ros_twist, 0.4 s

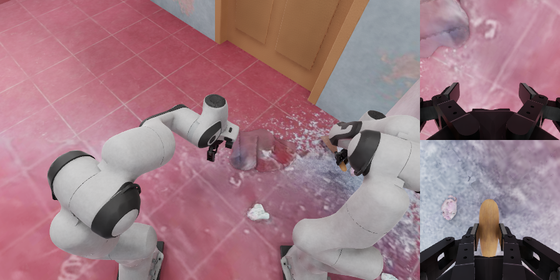R 442 -582 86, -9 0 -100, -15 99 2, 27. L 397 37 241, 0 0 -100, -96 28 0, 83. Camera -146 27 1191, 53 3 -85, 3 -100 -1

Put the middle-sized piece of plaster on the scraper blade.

right_twist: {linear: {x: 0.082, y: 0.034, z: -0.069}, angular: {x: 0.02, y: -0.12, z: 0.00}}
right_gripper: {position: 0.000}
left_twist: {linear: {x: 0.000, y: 0.000, z: 0.001}, angular: {x: 0.00, y: 0.00, z: 0.00}}
left_gripper: {position: 0.083}
